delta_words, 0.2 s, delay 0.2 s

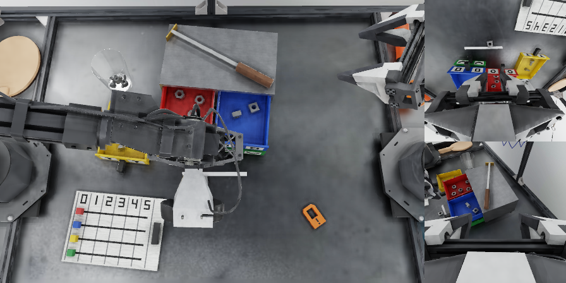R 220 423 267, -68 62 40, 50 -1 87, 76. L -33 568 154, -2 98 22, -100 -3 0, 31. Camera 688, -1 96 29, 100 1 0

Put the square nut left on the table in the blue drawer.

R right 0 tipaway 0 L right 9 down 56 near 36 tipaway 3 ccw 7 tipright 1 open 1
